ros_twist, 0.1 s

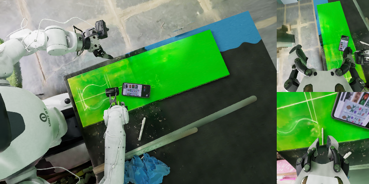R 381 -23 39, 5 26 -96, 98 -18 0, 24. L 456 244 273, 81 -11 -58, -14 -99 0, 120. Camera 451 -128 1162, 5 13 -99, 94 -34 1

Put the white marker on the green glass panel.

right_twist: {linear: {x: 0.004, y: 0.000, z: -0.021}, angular: {x: 0.00, y: 0.00, z: 0.00}}
right_gripper: {position: 0.024}
left_twist: {linear: {x: 0.000, y: 0.000, z: 0.000}, angular: {x: 0.00, y: 0.00, z: 0.00}}
left_gripper: {position: 0.120}
